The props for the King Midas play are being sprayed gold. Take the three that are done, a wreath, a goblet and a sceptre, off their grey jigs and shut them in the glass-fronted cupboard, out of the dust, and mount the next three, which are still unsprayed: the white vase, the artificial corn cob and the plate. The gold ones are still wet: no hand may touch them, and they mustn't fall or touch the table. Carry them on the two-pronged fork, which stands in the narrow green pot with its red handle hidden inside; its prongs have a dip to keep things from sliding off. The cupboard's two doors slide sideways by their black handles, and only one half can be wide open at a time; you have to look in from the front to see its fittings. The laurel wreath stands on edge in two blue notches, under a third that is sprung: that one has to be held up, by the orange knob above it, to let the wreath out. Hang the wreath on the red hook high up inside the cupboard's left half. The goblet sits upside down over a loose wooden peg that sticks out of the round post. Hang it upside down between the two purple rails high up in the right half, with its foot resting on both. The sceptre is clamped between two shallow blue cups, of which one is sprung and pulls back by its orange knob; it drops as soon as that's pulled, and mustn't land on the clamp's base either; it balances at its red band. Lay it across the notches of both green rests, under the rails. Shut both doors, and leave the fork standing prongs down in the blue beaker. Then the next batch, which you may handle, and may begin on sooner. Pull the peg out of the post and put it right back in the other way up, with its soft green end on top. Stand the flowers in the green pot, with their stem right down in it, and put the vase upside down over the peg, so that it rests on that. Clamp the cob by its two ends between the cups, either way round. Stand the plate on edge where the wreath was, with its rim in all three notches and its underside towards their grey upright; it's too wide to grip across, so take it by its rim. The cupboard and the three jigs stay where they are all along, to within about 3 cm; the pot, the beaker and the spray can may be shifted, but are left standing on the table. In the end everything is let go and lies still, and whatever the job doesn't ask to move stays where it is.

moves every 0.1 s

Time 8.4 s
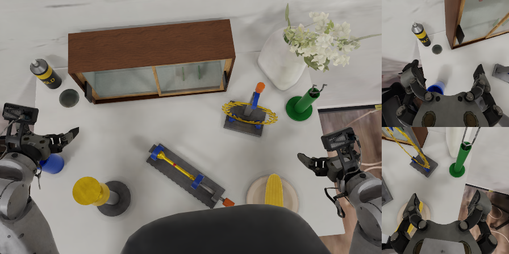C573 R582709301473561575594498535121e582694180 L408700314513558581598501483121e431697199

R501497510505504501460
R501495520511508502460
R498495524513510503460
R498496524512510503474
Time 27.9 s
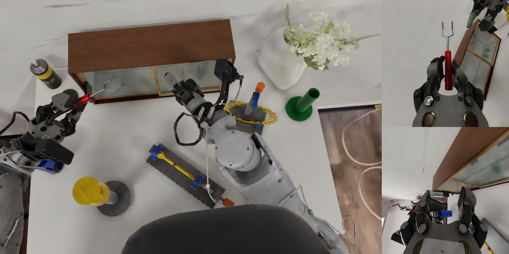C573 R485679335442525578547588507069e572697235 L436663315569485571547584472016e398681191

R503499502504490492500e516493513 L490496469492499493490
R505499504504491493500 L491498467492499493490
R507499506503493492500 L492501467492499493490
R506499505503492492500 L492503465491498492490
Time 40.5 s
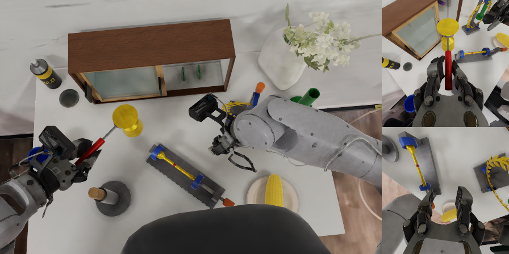C573 R515709300469595504570520568055e606650265 L441686292557550565575499434016e389667175

R522504486497497498500 L517503507
R520504485497497499500 L518502506500498500490
R525506480495496499500 L521503509500495500490
R531508476494496498500e521490483 L528504508501495500490
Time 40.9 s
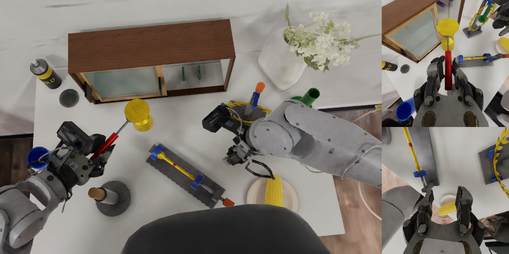C573 R524710293470595497567523571055e613649259 L448687296554550567578500438016e390670179

R521505485496498498500e514488489 L519502505501497500490
R521504486497497498500 L519502505500496500490
R525504482496495499500 L521503509500492500490
R531507476495496498500 L529503508500492499490
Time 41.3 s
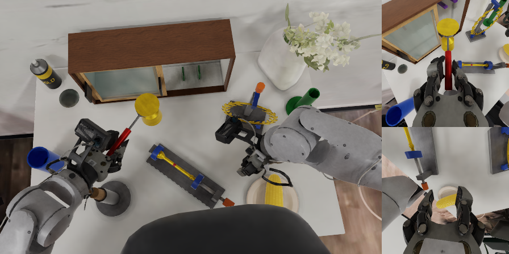C573 R535713285473596489563526574055e619645253 L457690300546550573584500446016e394676184

R521505484496498498500 L521501504500496499490
R520505484496497498500 L520501504501496499490
R525506480495496499500 L521503508501492500490
R531508475494496498500 L529503507500492500490
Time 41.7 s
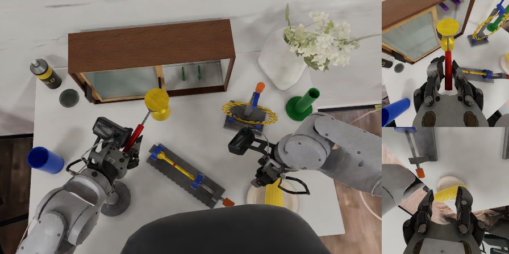C573 R544715277476595482559529575055e624643247 L465691302539550577589500455016e400682189

R521505484496497498500e509490488 L521500505500496500490
R520505484496497498500e508490488 L521500505501496499490
R525504482496496499500 L521503509501492500490
R531506477494496498500 L528505508500492499490
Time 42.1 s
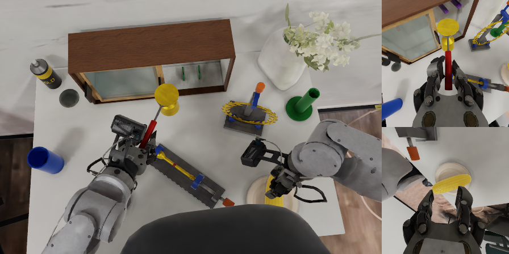C573 R553717270479594475556533576055e628640241 L473692305531550581593500464016e408688195

R521504484496498498500 L520502505500495499490
R508502493 L523502506500494500490
R501501498 L528504510500490500490
L529503508500493499490
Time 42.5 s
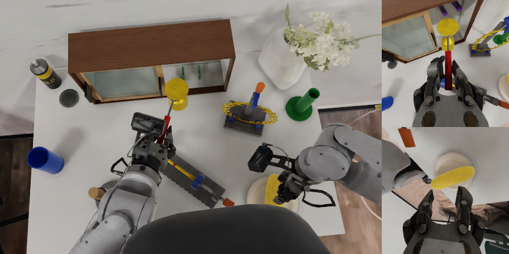C573 R557717267480594473556534576055e630640238 L483694308522550584597500474016e419694202

L528504508500493499490
L526504509500491500490
L529504507500492500490
Re500494502 L517501504501495500490
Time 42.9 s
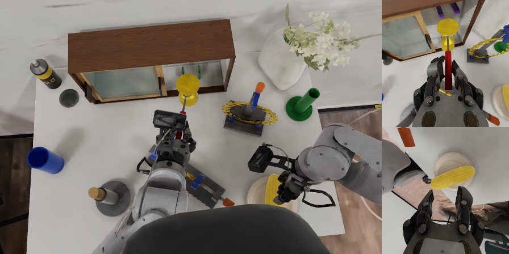C573 R557718267480594473555534576055e630640238 L491695311513550586599500485016e431696207

Re500493502 L513502504500497500490
R500498502 L511502505500496500490
R499498502 L513501504500496500490
L511501503500496500490
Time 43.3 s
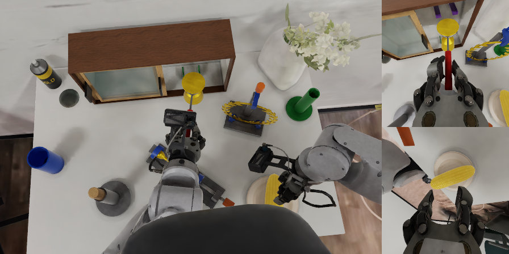C573 R557718267480594473555534576055e630638238 L497696313508550586600500490016e438697209

L508501503500497500490
L506501503500498500490
L505501502501498500490e515501495
L505500502501497500490e516501493
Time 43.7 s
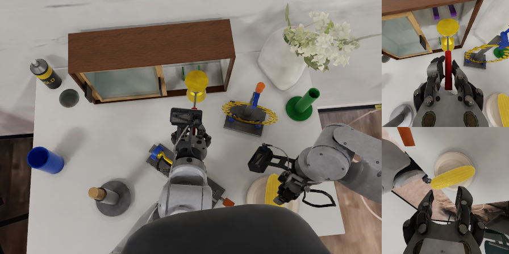C573 R557717267480594473555534576055e630638238 L499696314506549587600500493016e442697210

L505502501
Re500494502 L504502502500498500490
Re500493502 L503501501
hold
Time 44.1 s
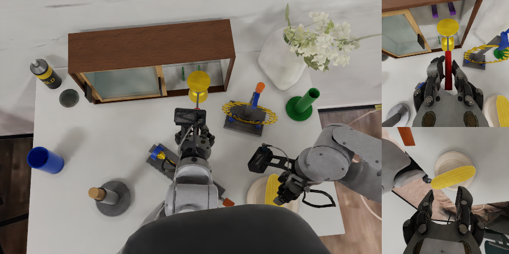C573 R557718267480594472555534576055e629637239 L501697314504550587600500495016e446697209

Le505500496
L499499501e505500496
hold
hold
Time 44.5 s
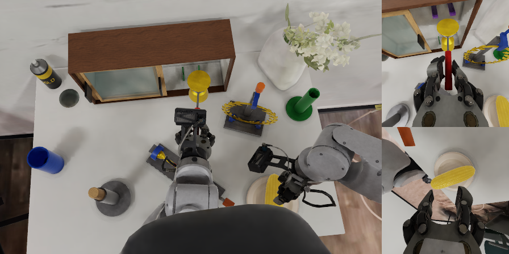C573 R557717267480594473555534576055e629636239 L501697315504550587600500495016e447697209

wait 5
L501499510500498500490
L502499520500496499490
L501498525500495499490
L501499524500496500490
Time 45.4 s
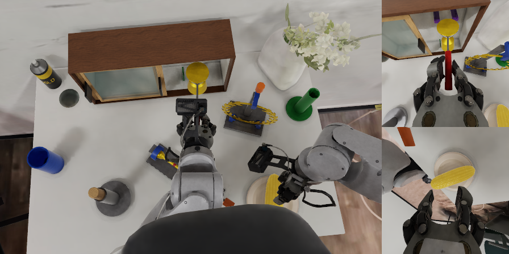C573 R557717267480594473555534576055e629636239 L501697322500550587600500500016e451696213

L501499523500497500490
L500499522500497499490
L499499522
L500500522500497500490
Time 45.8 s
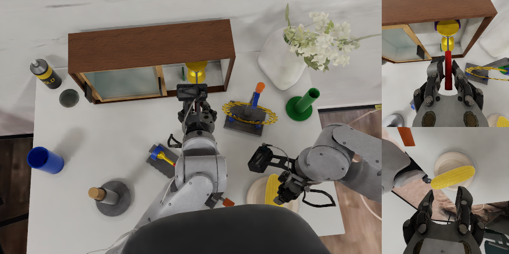C573 R557717267480594473555534576055e629636239 L501697329497550587600499503016e454694218

L500499522500497500490
L501499522501497500490
L500499522
L500500519500498500490
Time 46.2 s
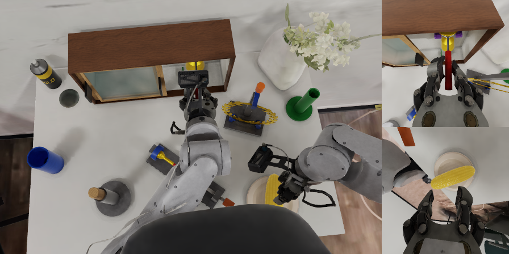C573 R557717267480594473555534576055e629636239 L502697338494549587600500507016e458692224

L499499514
L500503506
L500507502
L500509500e495500502
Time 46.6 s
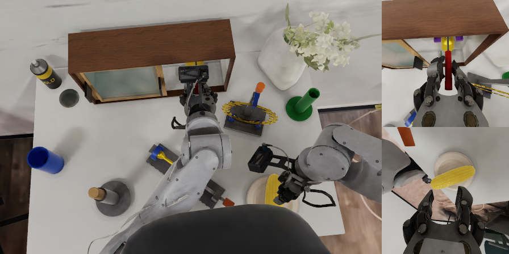C573 R557717267480594473555534576055e629636239 L501699342493549587600500508016e459691226

L500509499e495500503
L499506500
L500506500
L500508500
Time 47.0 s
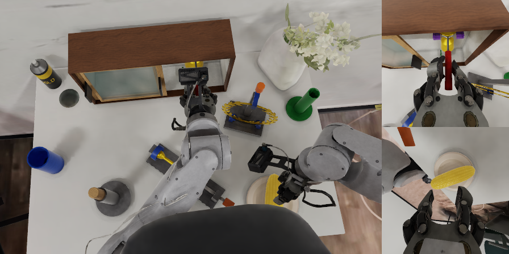C573 R557717267480594473555534576055e629636239 L501701342493549587600500508016e458691226

L500509499
L499506499
L499503499
L499502499
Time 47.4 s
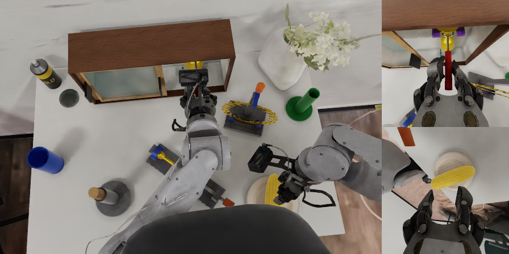C573 R557717267480594473555534576055e629636239 L502702342493549587600500508016e458691226

L499502499
hold
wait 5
L502500493
L503501485499499499490
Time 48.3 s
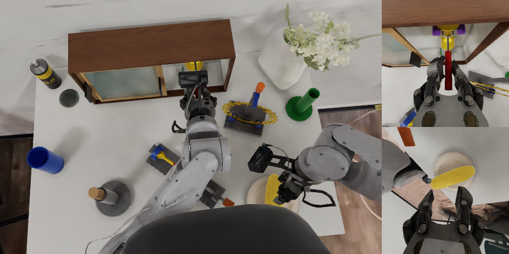C573 R557717267480594473555534576055e629636239 L501703341493549587600500508016e457691225

L502501478499500500490
L501501476500502500490
L499501470500505500490
L498501465500506500490
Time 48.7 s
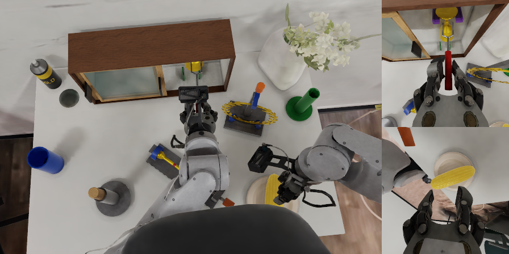C573 R557717267480594473555534576055e629636239 L502703329496550587600499505016e453695217

L497501463500507500490e484510465
L497501462500509500490e483508463
L496502472500506500490
R486500499e494495513 L491503474501507500490
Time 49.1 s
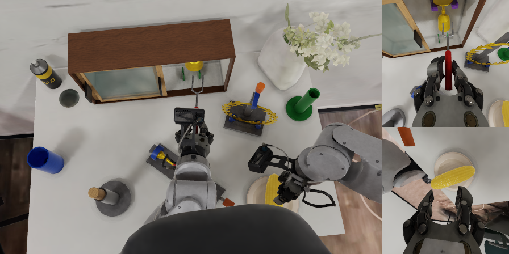C573 R556718267480594473556534576055e629636240 L500703316506549587600499494016e446698205

R471500497e488495524 L488504470501509500490
R466499497 L484507468501509500490
R466500497 L484507468502510500490
R466500496 L481507468502510500490
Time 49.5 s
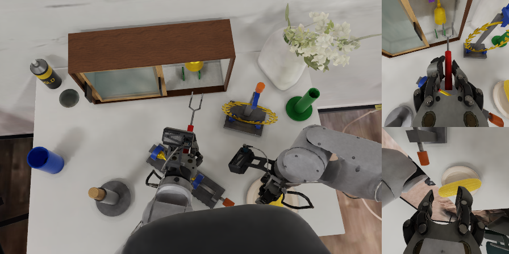C573 R543718266480594473556534576055e623636250 L495705304518547587598498480016e431697193

R466500496 L480508468501510500490
R478500498 L487505480501506500490
R478500498 L486505480501506500490
R472500498 L485505473502509500490
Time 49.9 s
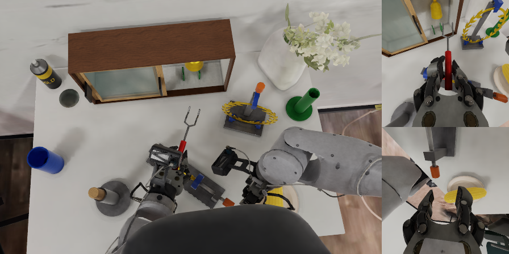C573 R535718265480594473556534576055e618636257 L491707295527545585596498471016e420693184

R465499497 L479509467502510501490e462473466
R477499498 L487506479501507501490e477481477
R490499499 L486507479500506500490
L484505474502508499490
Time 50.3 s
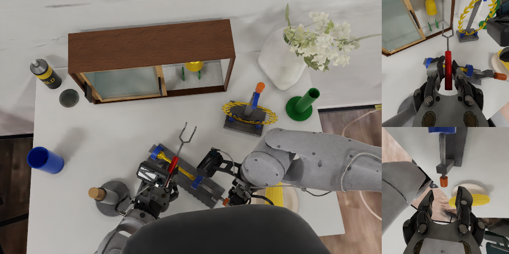C573 R526718264480594472555534576055e612637263 L485708285537542583592498460016e408684174

L479510468502509500490
L487507479501506501490
L487509479501505500490
L485507474503507498490
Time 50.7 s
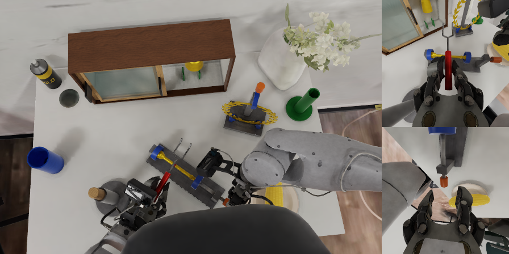C573 R526717265480594473555534576055e611637263 L479711274547538580586498450016e396670168

L479514468502508499490
Re499494501 L486511479501505500490
Re499493501 L486516483499503502490
L484519481498503502490
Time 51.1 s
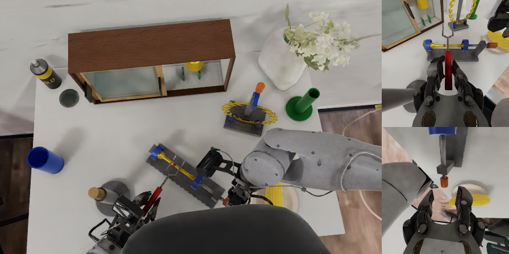C573 R526717265480594473555534576055e611636263 L473715265552537577583499444016e389659166

L482524478497504502490
L490515487499502501490e497491496
L492515494497500503490e502498495
L493515496496500503490
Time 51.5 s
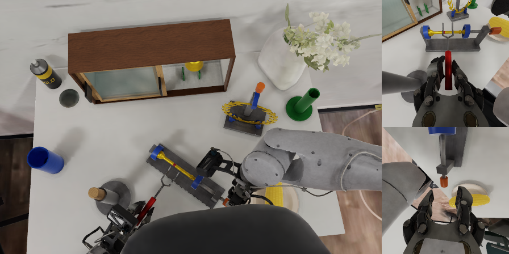C573 R526717265480594473555534576055e611636263 L469722260553541574582499442016e387655165

L492516496496500503490
L493514496497499503490
L495511497497500502490
L496509498498500501490
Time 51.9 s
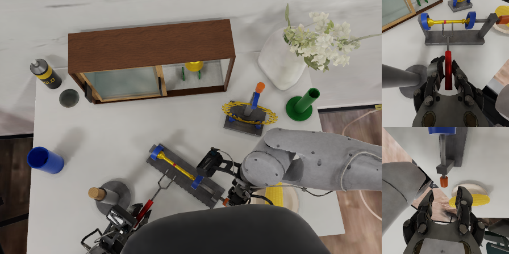C573 R526717265480594473555534576055e611636263 L467727259551545573582499443016e387655165

L497508498498500501490
L497506499
L498506499498500501490
L498506499
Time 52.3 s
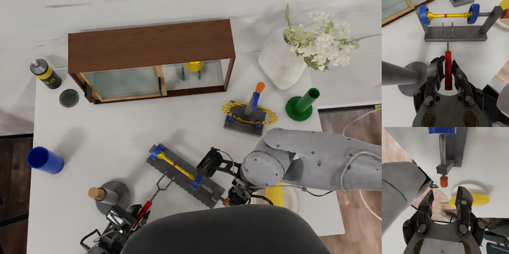C573 R526717265480594473555534576055e611636264 L465730258551548572582499443016e387655165

L498505499499500501490
Re499495501 L498504499
Re499495501 L499502500
hold
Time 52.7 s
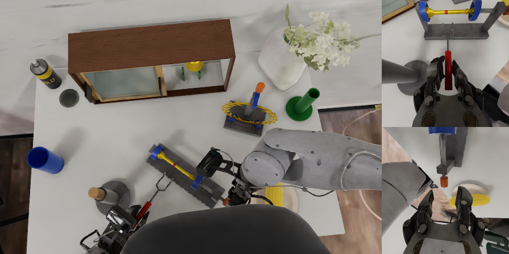C573 R526717265480594473555534576055e611635263 L465731258550549571582499443016e387656165

hold
hold
R498508497500502506500 L504500508499500502490
R495516495500504512500 L509500516498500503490
R498521491499505513500 L512496520
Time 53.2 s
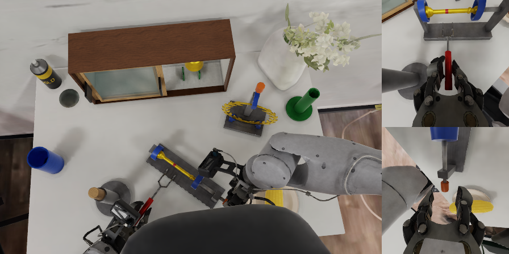C573 R523721264469591474553539575055e614637260 L467731261549552570582500443016e388659166

R498520491498505513500 L511497519500500500490
R497520491498506513500 L510498516
R497521492499506512500 L510499515
R501514494499504506460 L506497509
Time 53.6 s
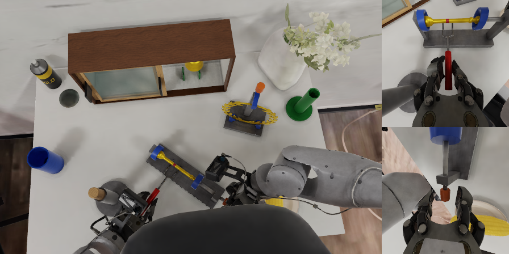C573 R521727262452584476550549572055e620642254 L470731267549552570582500443016e391665168

R503506496499502501460 L502494504
R501500500500500500460 L500493501
R501501501500500500475 L499493501
R501501501500500500475 L499497500
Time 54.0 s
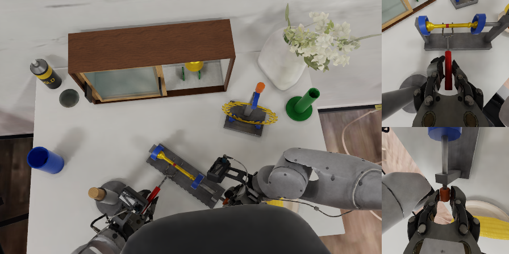C573 R522729261451583476550550571025e620643253 L471728268549552570582500443016e391665168

R501501501500500500475
hold
hold
R506501498
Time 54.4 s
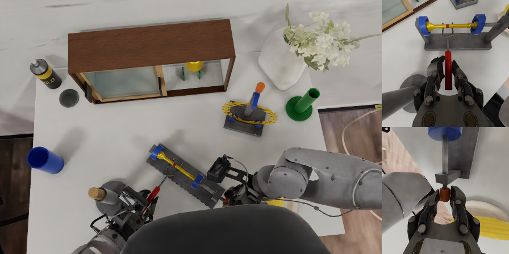C573 R522729260450583475550550571025e621643252 L471728268549552570582500443016e391665168

R510501495
R512501492
R513501492
R513501492
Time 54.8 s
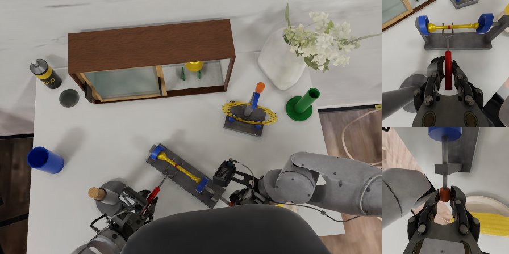C573 R525729258450583476549550571025e624642248 L471728268549552570582500443016e391665168

R513501492
R513501492
R513501491
R509501494e506502488 L503499498
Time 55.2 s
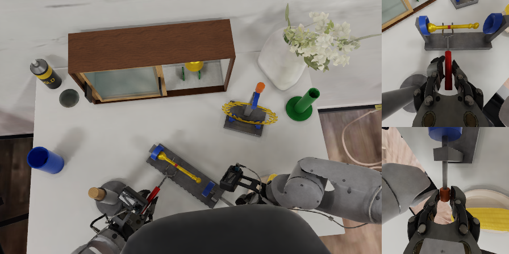C573 R529729255450583476549550571025e626641244 L471728268549552570582500443016e391665168

R505501497e503503493 L505499496
R502501499 L508499494
R502501499 L508499494
R502501499 L509499494
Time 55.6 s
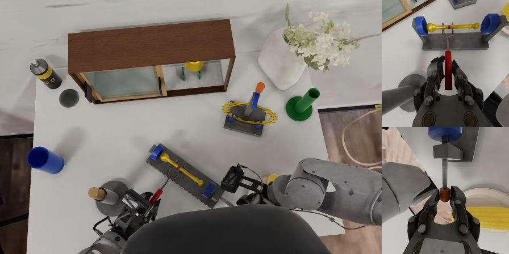C573 R530729255450583476550550571025e627642243 L473728266548552570582500443016e392665167

R502501499 L508499495
R502501499 L507493498501500499490
R502501499 L505487501503500498490
R502501499 L504484502504500497490
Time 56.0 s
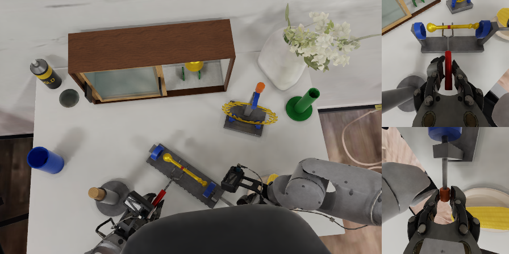C573 R530729255450583476550550571025e627642243 L475725265549550571582500443016e392665167

L502484503504500497490
L502483503504500497490
L503483504504500497490
R494501505 L502490502502500498490
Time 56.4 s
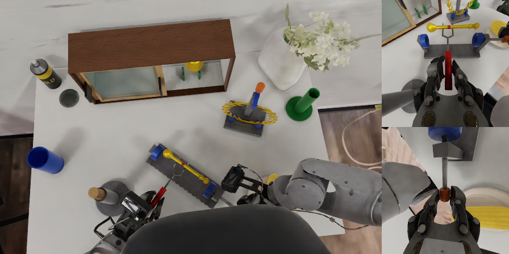C573 R530729255450583476550550571025e627642243 L476718267551544574582500443016e391664166

R486501511 L501497501
R483501513
R485501511
R488500509
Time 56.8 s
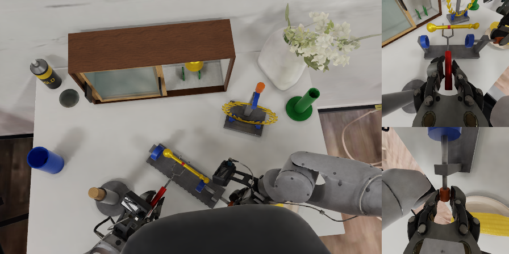C573 R524729259451583475550550570025e623643249 L476718267551544574582500443016e391664166

R493500506
R494501505
R493501506
R493500506
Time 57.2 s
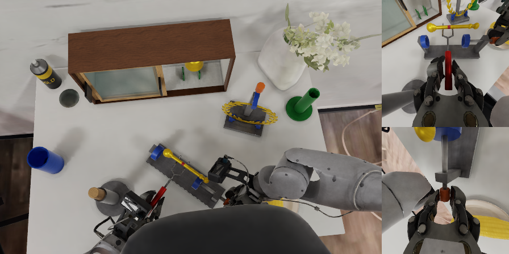C573 R522729260451583475550550571025e621644251 L476718267551544574582500443016e391664166

R495500505
R495500504
R495500505
R494500505
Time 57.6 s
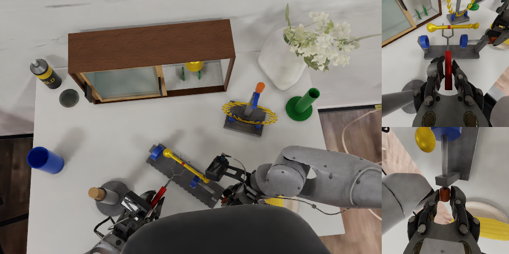C573 R520729262451584475550550570025e620644253 L476718267551544574582500443016e391664166

R495500504
R496500503501501500530
R497500503501501500530
R498500502501500501526
